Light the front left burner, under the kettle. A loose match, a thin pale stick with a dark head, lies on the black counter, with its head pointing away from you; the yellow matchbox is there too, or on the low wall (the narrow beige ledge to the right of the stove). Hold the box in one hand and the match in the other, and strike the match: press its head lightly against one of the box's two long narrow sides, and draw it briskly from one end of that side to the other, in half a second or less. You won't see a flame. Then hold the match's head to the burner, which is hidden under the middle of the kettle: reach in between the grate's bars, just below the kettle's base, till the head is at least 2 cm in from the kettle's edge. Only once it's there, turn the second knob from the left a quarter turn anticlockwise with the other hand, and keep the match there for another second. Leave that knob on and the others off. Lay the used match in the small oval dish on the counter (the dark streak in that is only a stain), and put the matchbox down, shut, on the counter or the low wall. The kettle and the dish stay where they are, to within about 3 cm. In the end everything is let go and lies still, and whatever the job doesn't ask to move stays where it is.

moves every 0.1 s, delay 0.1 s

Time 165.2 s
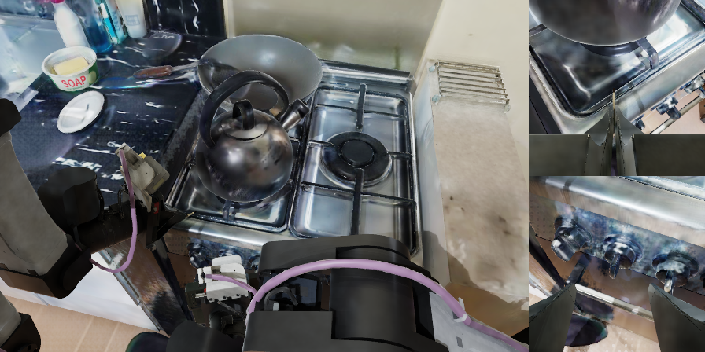C551 R478660321485521597599501515068 L460641344568535564569498428001

R496500502502503501500 L504490518505497499499
R495500501502502501500 L503488519505498499499
R495499501502502501500 L502491514504498499499
R495499501502502501500 L501494509503498499499
R495499501502502501500 L500496506502498500499
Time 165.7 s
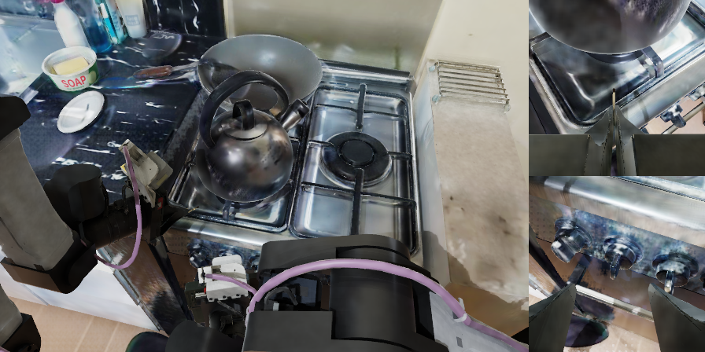C551 R478660321485521597599501515068 L461640346568534565570499428001

R495499501502502501500 L499497505
R495499501502502501500 L500497505
R495499501502502501500 L500497505
R497500501 L500497505
L500497505
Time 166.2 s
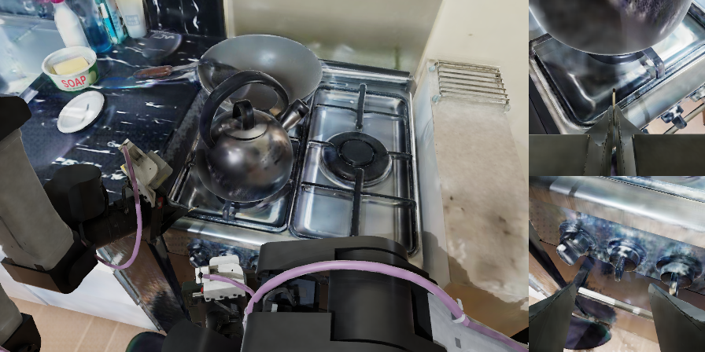C551 R477659321486520597599502514068 L461640346568534565570499428001

R501502501 L500497505
L500497505
L500497505
L500497505
L500497505
L500497505
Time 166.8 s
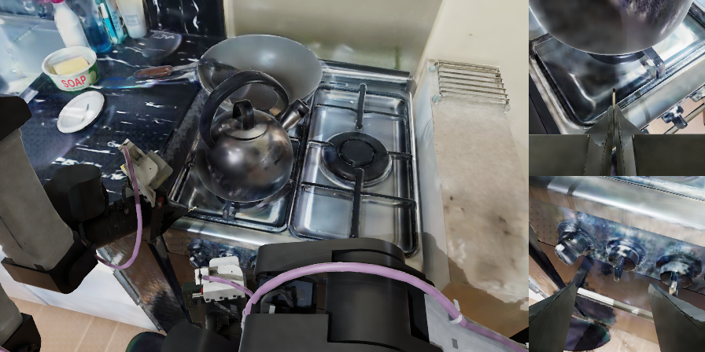C551 R477660322487519597599502513068 L461640346567534566570499429001

L500497504
L501497504
L501497504
L501497503
R500502502501503500466 L505498507
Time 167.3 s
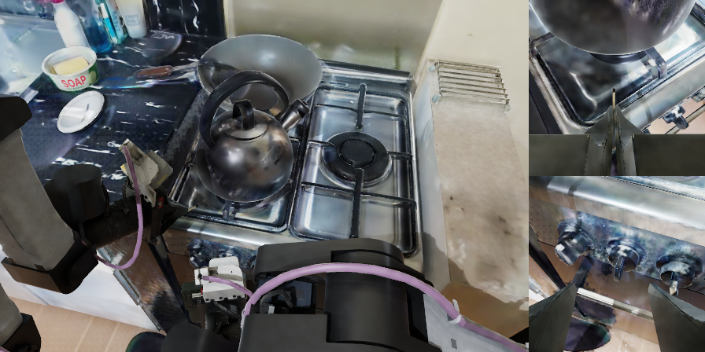C551 R477660322487519597599502513068 L461641347567534566571500429001

R500506504502505500466 L509501510
R502509508503508499481 L513502514
R504511510503510499500 L513502517
R505508513503510501500 L513501518
R505503515503509503500 L513501518
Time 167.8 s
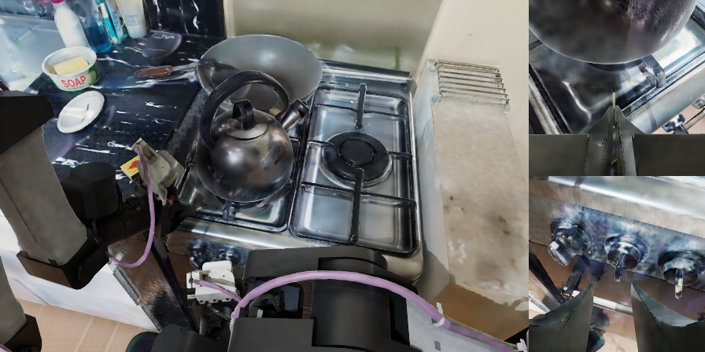C551 R476664323494517598600498507035 L465643349567535565570499428001

R505501512502507503500 L508499514
R507501514501506501500 L507499514
R507501514501506501500 L507498514
R507502514501505501500 L509499514
R507502511501504501500 L506498511
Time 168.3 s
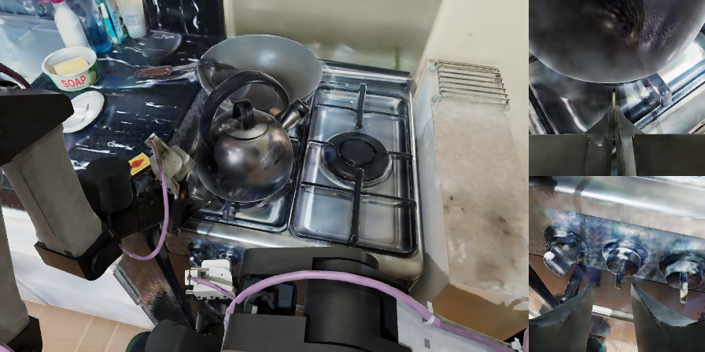C551 R476664326499514599600499501035 L468644353567534566570500429001

R507502509500503501500 L505500510
R505500507 L506500510
R505499507 L507501510
R505499507 L507501510
R504499507 L505501509
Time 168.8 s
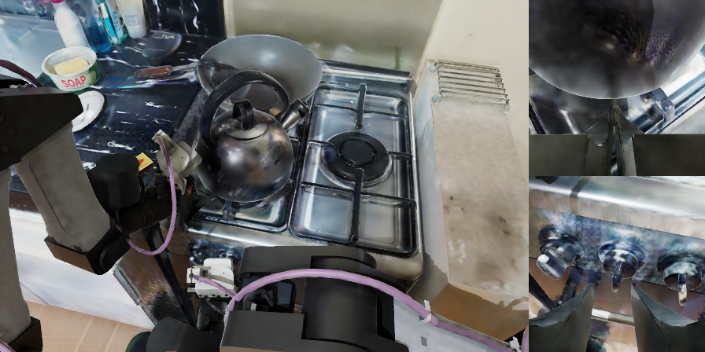C551 R477665326500514599600499500035 L471644355567533566570500429001

R504499507 L503500506
R504499507 L502499505
R504499507 L502499505
R504499507 L502499505
R504499507 L502499505
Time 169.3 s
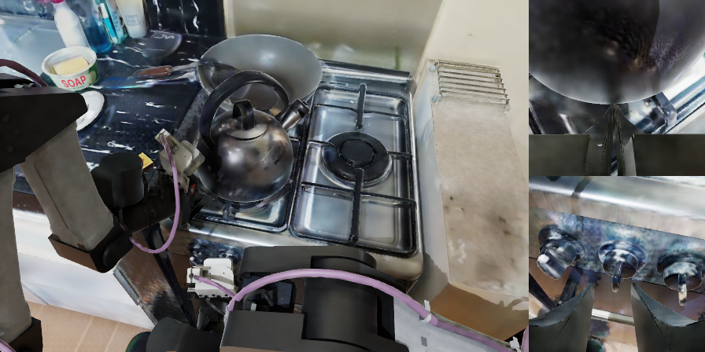C551 R477665327500514599600499500035 L471644356567534566571500429001

R503499506 L502499504
R501499503 L502499504
L502499505
L502499505
L502499505
L501499505
L501498504
L502498504
L502498505
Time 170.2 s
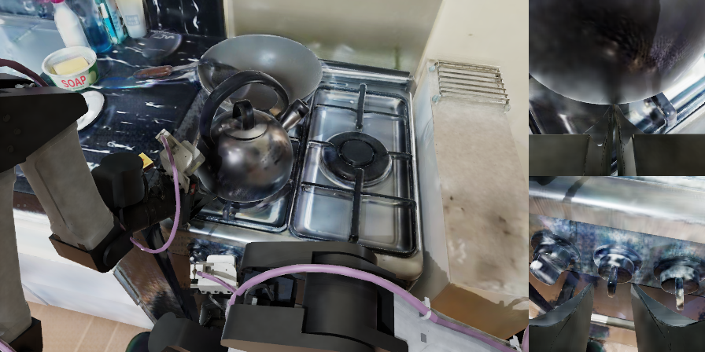C551 R478665328502514599600500498035 L471644356567534566571500429001

L501498505
L501498505
L501498504
R500499501500500500466 L502498506
R501499502500500500466 L502498507
R501499502500500500486 L502497507
R502499502501500499494 L502497506
R502499502501500499494 L502497505
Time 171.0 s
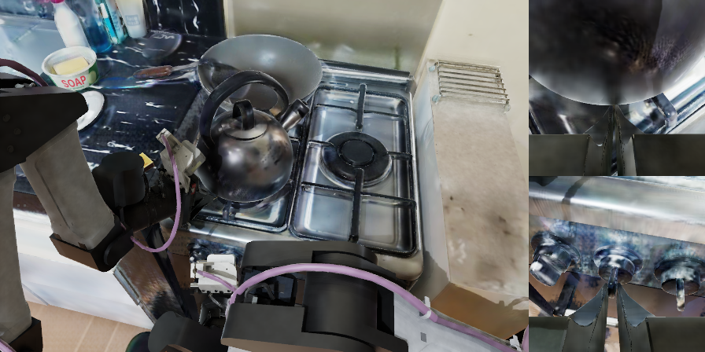C551 R478665328502514599600500498008 L471645356567534566571500429001

R502499502500501499493 L501497504
R502499502 L501497504
R502499502 L501497504
R502499502 L501497504
R502499502 L501497504
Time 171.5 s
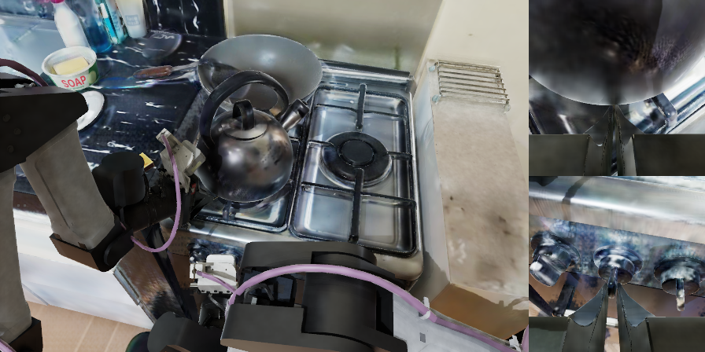C551 R478665328502514599600500498008 L471645356567534566571500429001

R502499502 L501497504
R502499502 L501497504
R502499502 L501498504
R502499502 L501499502
R502499502
R502499502
R502499502
R501499502
R502499502
R501500501
R501500499
R501500500500499492494
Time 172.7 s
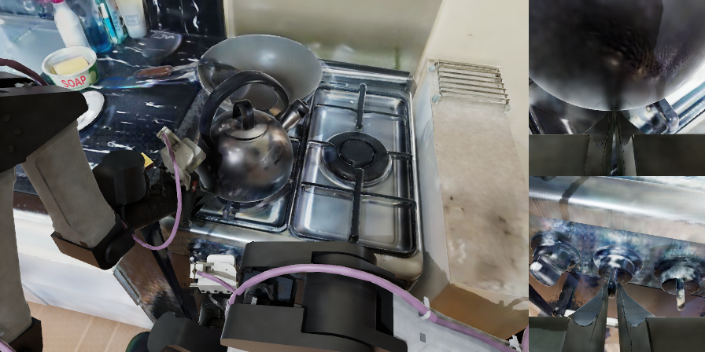C551 R478665328502514599600500498008 L472644357567533567571500429001

R501500500500498485494
R501500499501496477494
R501500499501496473493
R501501499501496470493
R501501499502496469493
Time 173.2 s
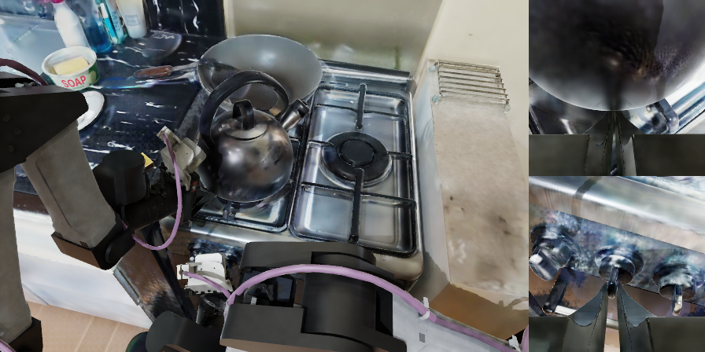C551 R477665328501515599599484502008 L472644357567533567571500429001

R501501499502496469493
R502501499503496469493
R502501499503496469493
R502501499503496468493
R503501499502496467493
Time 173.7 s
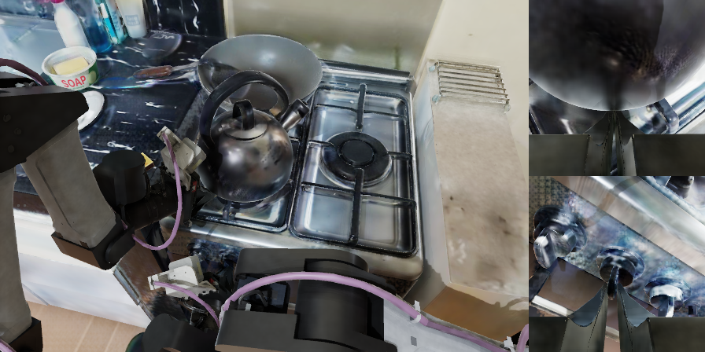C551 R477665328499514599588454507008 L472644357567533567571500429001

R503501499502496467493
R503501499503496468493
R503500499503496468493
R504500499503496467493
R504500499503496467493
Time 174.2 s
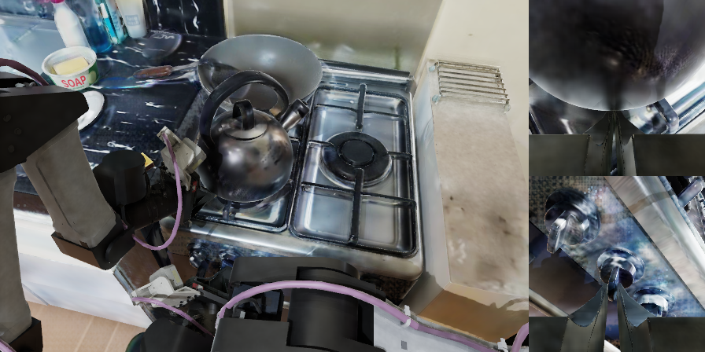C551 R476665328496513599568428512008 L472644357567533567571500429001

R504500499504496467493
R504500499504496466493
R504500499504496465493
R505499499504495466493
R505499499505495466493
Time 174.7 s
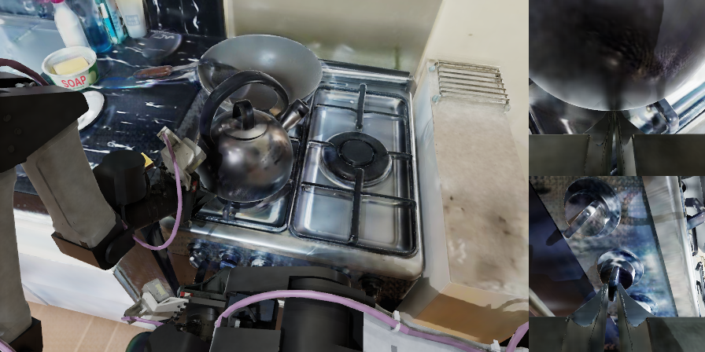C551 R476666328492512599541410514008 L472644357567533567571500429001

R505499499505495466493
R505499499505496465493
R505499499506496466494
R505498500505498474494
R505498500504500481494
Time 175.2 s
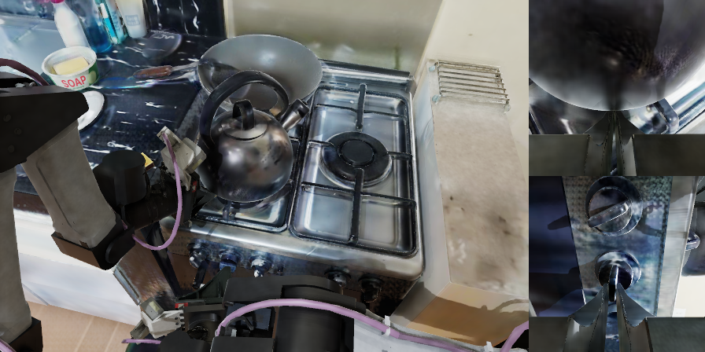C551 R476666328487511598508401513007 L472644357567533567571500429001

R505497500503502488494
R505497500503503493494
R505497500503503495494
R505497500503503496494
R505497500502504496494
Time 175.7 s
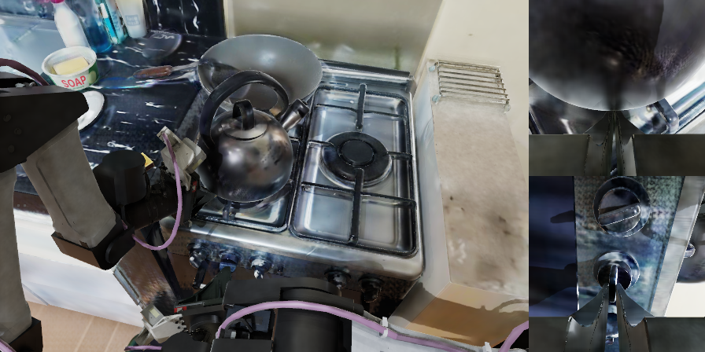C551 R476666328486512598498401512007 L472644357567533567571500429001

R505497500502504497494
R505497500502504497494
R505497500502504498494
R505497500502504498494
R505497500502504498494
R505496500502504498494
R504497500502504498524
R504497499502503498524
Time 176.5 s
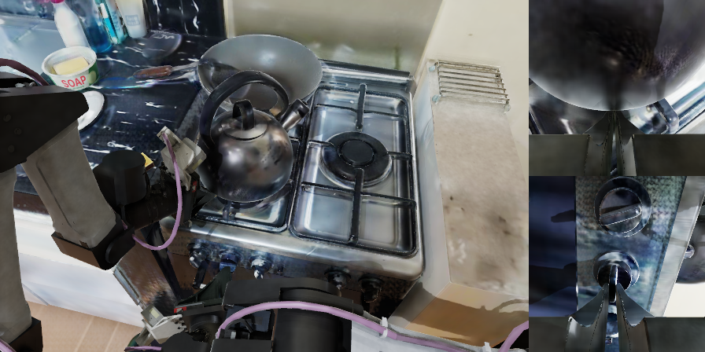C551 R476666328486512598496401511009 L472644357567533567571500429001

R503497499502502499518
R498499496
R491501487500496499500
R486502480500493499500
R483502474500491500500
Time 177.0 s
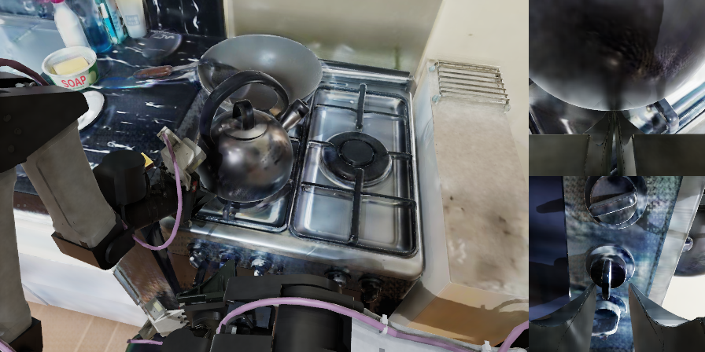C551 R479665329491510599495401509030 L472644357567533567571500429001

R480501469500490500500
R480502470500490500500 L493498494
R483502474500491500500 L486496487
R488502482500493500500 L480493479
R490502486500495500500 L476489477
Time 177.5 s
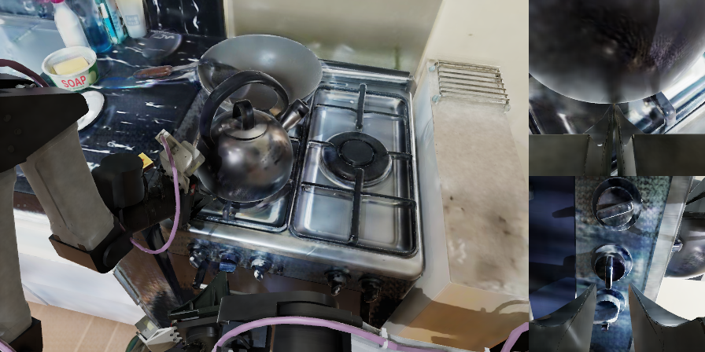C551 R475665323485510598495401509030 L470645355567535566571499429001

R491502488500495500500 L476479480
R491502488500495500500 L478477479503502499499
R491503488500495499500 L478473479502502500499
R491503488500495500500 L478472477
R491503488500495500500 L479463485503499501499
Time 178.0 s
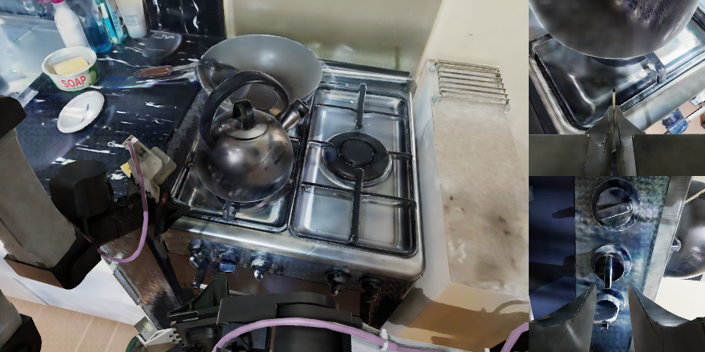C551 R475665322485510598495401509030 L461639346565536566572497431001

R491503488500495500500 L480458491503497501499
R491503488500495500500 L486465497504497501499
R491503488500495500500 L484464508505494502499
R491503488499495500500 L481466515501491503499
R493504489499496499500 L481465519504491503499
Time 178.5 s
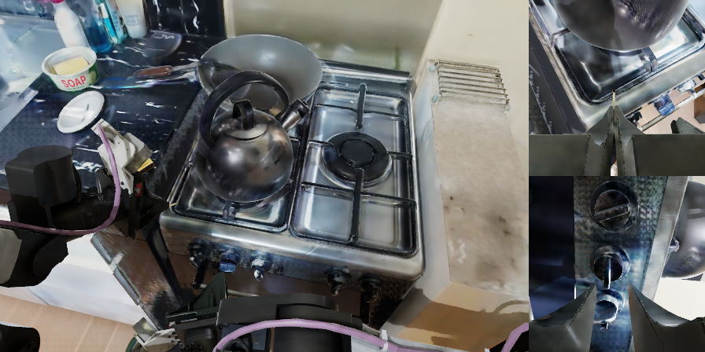C551 R474664321484509598495400509030 L455629342562541567575495434001

R496504493499497499500 L476467528507489502499
R497503497 L470478529505488502499
R497503497 L464487531503487502499
R497503497 L463492531503488501499
R497503497 L463496531502489501499
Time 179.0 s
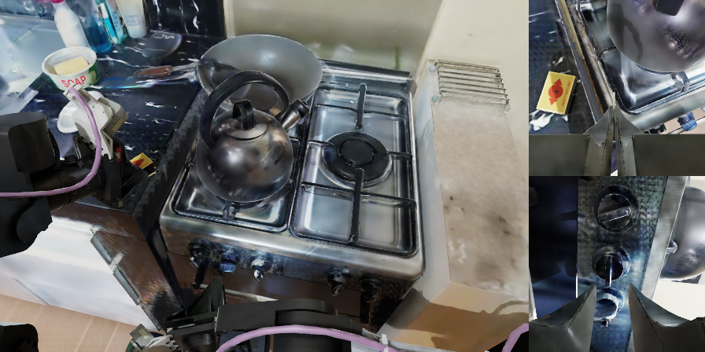C551 R473665320483510598494401509030 L445620352550540577584498446001

R497503497 L464495531503489501499
R497503497 L465493532504490501499
R497502498 L464493531504490501499
R498502499 L464495531503489501499
L463495530503489501499
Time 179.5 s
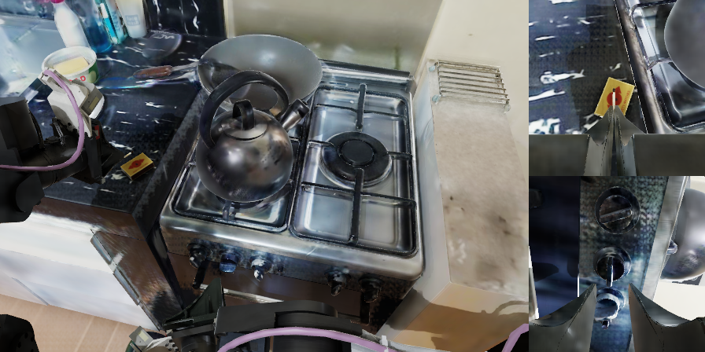C551 R472665319482510598494401509030 L432621365538539584591498459001

L462495531502489501499
L461495531502488501499
L461494531503488500499
L461495530503487500499
L460496529502487500499
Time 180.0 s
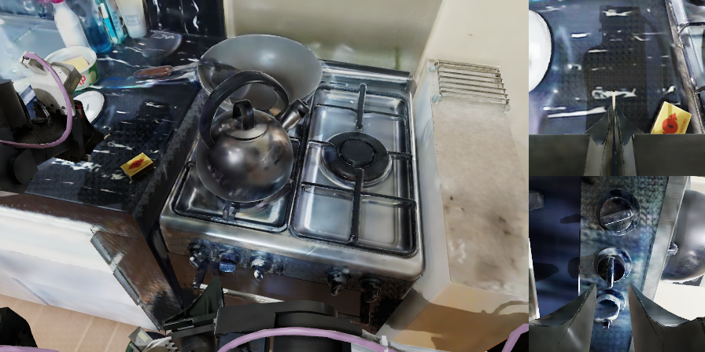C551 R472665319481510598494401509030 L419621377526538589596500472001

L460496529502487500499
L459495530502486500499
L458495530502486500499
L458496530502486499499
L458497529502486499499
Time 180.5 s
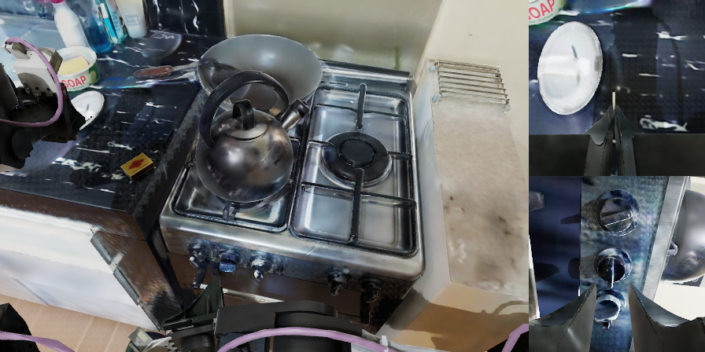C551 R472665319481510598494401509030 L406621390513537592599500486001

L469497519501490500499
L475501518501491500499
L479504519501493500499
L481508520501493500499
L484504513501494500499
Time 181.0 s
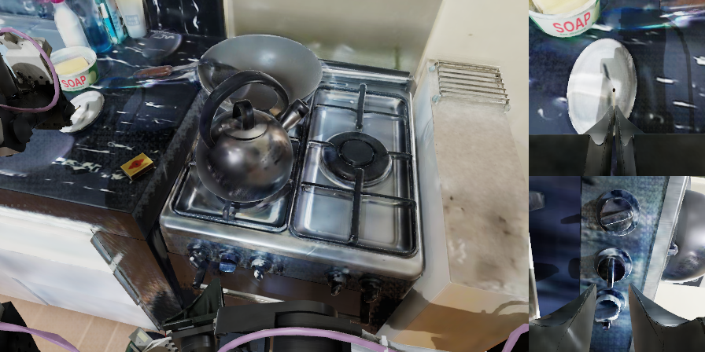C551 R472665319481510598494401509030 L398623399504536593600500496001

L489503511501495500499
L493501511502497500499
L495504511
L496505509
L498504508
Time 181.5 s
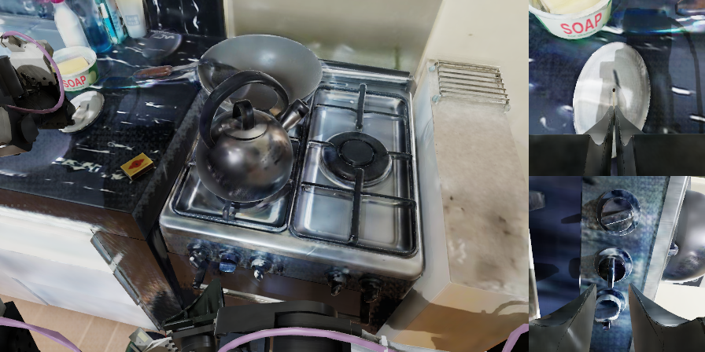C551 R472665319481510598494401509030 L396627403501536593600500499001

L499502509
L500502509
L501502509
L500500507
L499498505
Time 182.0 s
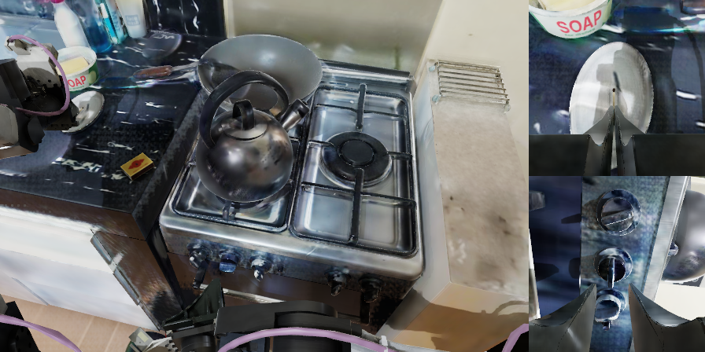C551 R472665319481510598494401509030 L396629405500536593600500500001

L499496504
L499496504
L499496504
L499497504
L499497504
L499497504
L499497504
L499496504
L499497503
hold
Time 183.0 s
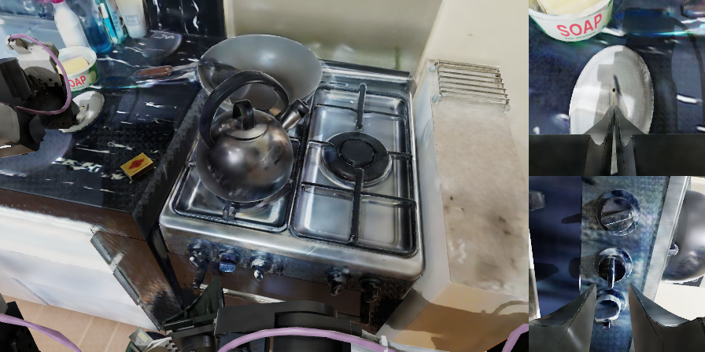C551 R472665319481510598494401509030 L396629406500535594600500500001

hold
hold
L500499500500500500529
L500500500500500500529
L500500499500500500521
hold
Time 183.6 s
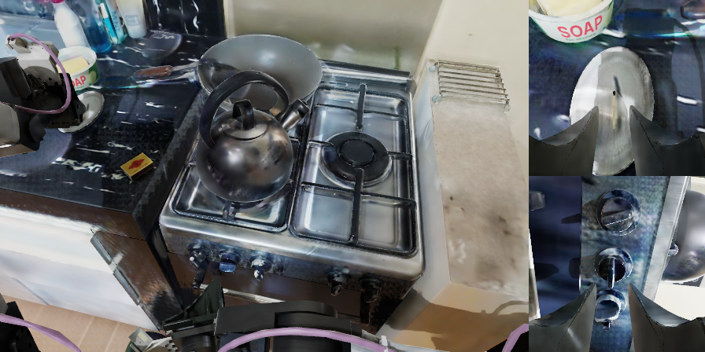C551 R472665319481510598494401509030 L396629406500535594600500500029

L500487495
L500475491
L500460483
L499441479504500501500
L498448472505499501500
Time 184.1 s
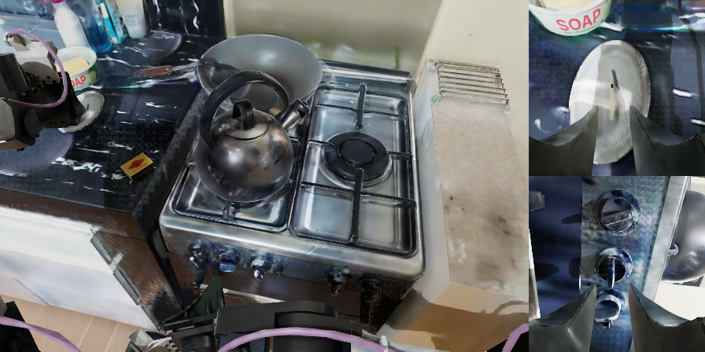C551 R472665319481510598494401509030 L396625403500538592600499500029

L499470469
L498493467
L497503474
L496500477
L497497479
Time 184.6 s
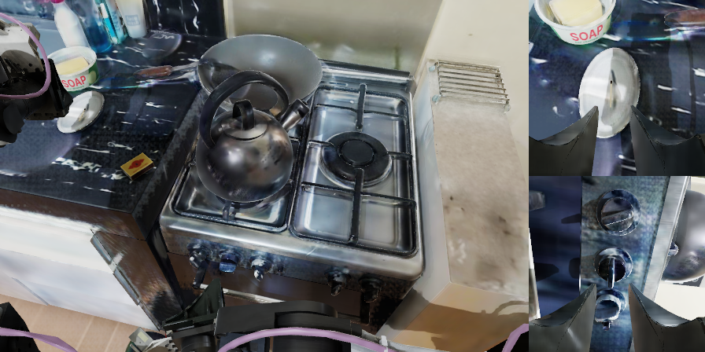C551 R472665319481510598494401509030 L397615396499535594600500501029

L496496478
L496496480
L497496481
L497495481
L497495481
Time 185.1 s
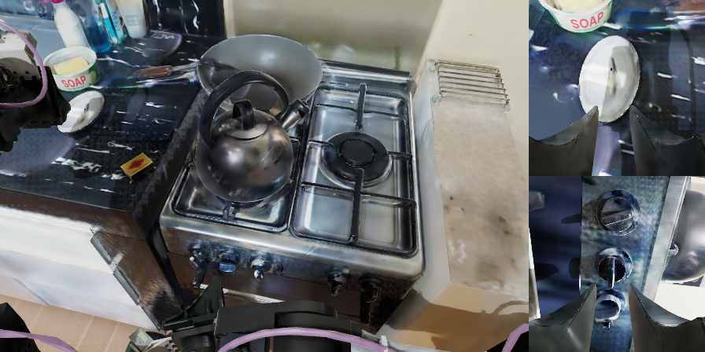C551 R472665319481510598494401509030 L397616392499536593600499502029

L497494484
L497494487
L497495489
L497495489
L497495489
L497495489
L496494490
L496494490
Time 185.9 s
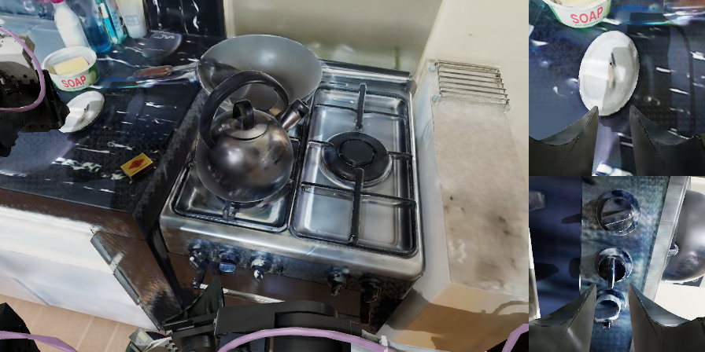C551 R472665319481510598494401509030 L397616390499536593600499502029

L497495493
L499498493
L499498493
L498498494
L498497494
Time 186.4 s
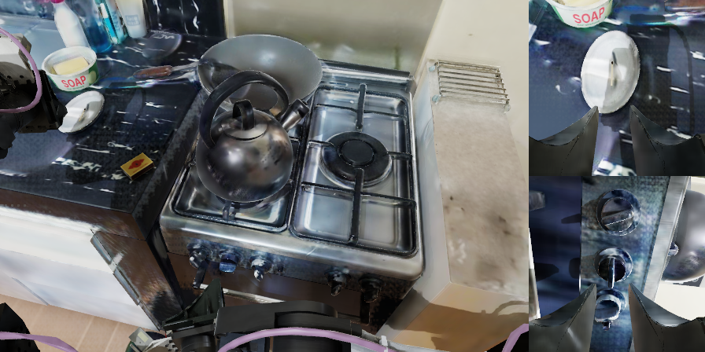C551 R472665319481510598494401509030 L397616389499535594600499502029

L498497494
L498497494
L498497494
L498497494
L498498496
L499500497
L500502498
L500502498
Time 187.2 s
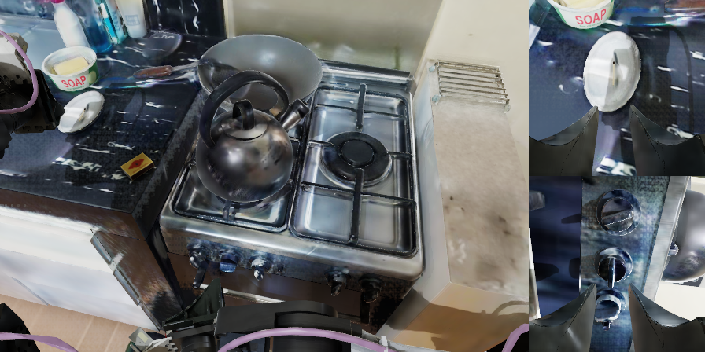C551 R472665319481510598494401509030 L396614388499535594600499501029

hold
hold
hold
hold
hold
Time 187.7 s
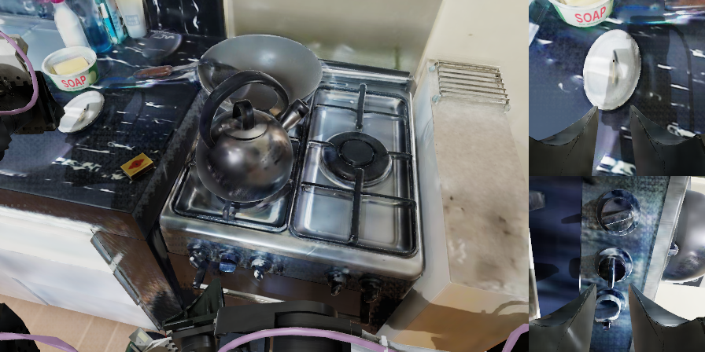C551 R472665319481510598494401509030 L396615388499535594600499501029

hold
hold
hold
hold
hold
